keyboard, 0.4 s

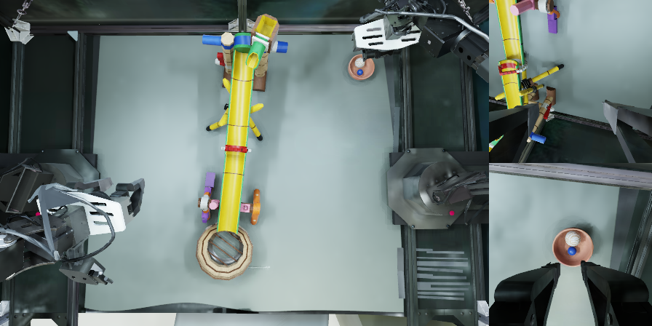R 307 757 315, -1 100 4, 99 1 11, 21. L -208 570 7, 28 89 35, -96 29 3, 61. Camera 854, 0 100 7, 100 0 0

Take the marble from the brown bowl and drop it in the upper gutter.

R> d1 f6 s1 x1
